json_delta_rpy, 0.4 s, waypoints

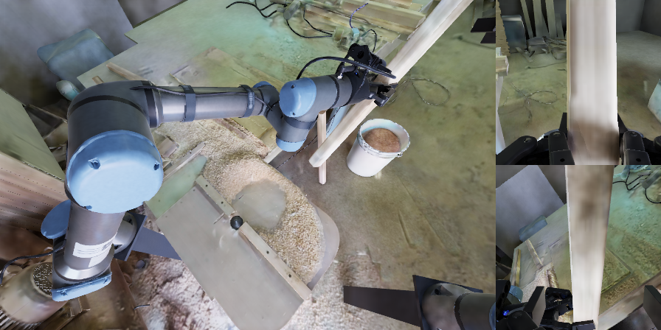R 487 -381 462, 61 72 -34, 53 -68 -50, 87. L 500 -276 329, 59 -76 -27, -79 -62 1, 39. Camera -21 -56 716, 47 21 -86, 22 -97 -11

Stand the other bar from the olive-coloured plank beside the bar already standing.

{"right": {"grip": 1.00}, "left": {"position": {"x": -3.9, "y": -0.6, "z": 4.3}, "rotation": {"roll": -0.2, "pitch": -1.0, "yaw": -0.4}, "grip": 0.23}}
